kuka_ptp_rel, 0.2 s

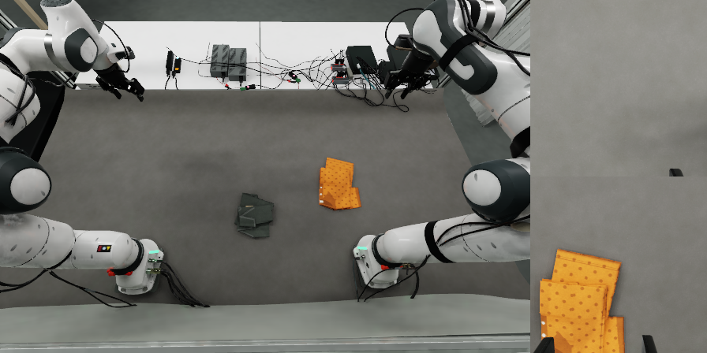R joints 2 -1 -1 -95 0 87 5, 517 -510 453, -11 1 -99, -5 -100 0, 57. L joints -1 1 -1 -105 2 107 6, 577 512 377, 3 1 -100, -14 -99 -2, 88. Camera -63 -5 1060, 39 -2 -92, -2 -100 2

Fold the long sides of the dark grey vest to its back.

R: PTP_REL {A1 2.27, A2 -3.51, A3 2.68, A4 -6.19, A5 0.78, A6 2.79, A7 4.80}
R: GRIP(34.3)
